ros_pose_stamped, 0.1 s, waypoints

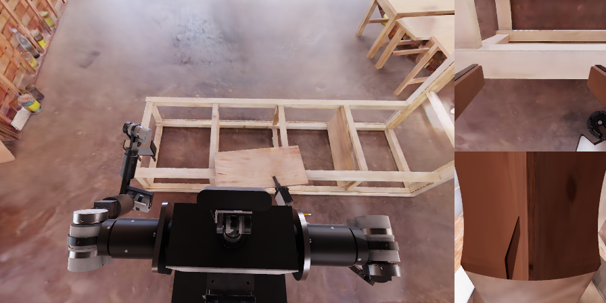R 412 -241 328, 94 35 0, 0 0 -100, 18. L 477 477 409, -4 0 -100, 1 -100 0, 74. Camera -108 8 1582, 48 2 -87, 3 -100 0
right_pose: {position: {x: 0.4119, y: -0.2405, z: 0.3284}, orientation: {x: -0.580, y: 0.405, z: -0.404, w: 0.580}}
right_gripper: {position: 0.0183}
left_pose: {position: {x: 0.4767, y: 0.4769, z: 0.4089}, orientation: {x: 1.000, y: 0.006, z: -0.019, w: 0.002}}
left_gripper: {position: 0.0740}

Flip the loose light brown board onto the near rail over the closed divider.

right_pose: {position: {x: 0.4115, y: -0.2305, z: 0.3584}, orientation: {x: -0.577, y: 0.408, z: -0.407, w: 0.579}}
right_gripper: {position: 0.0000}
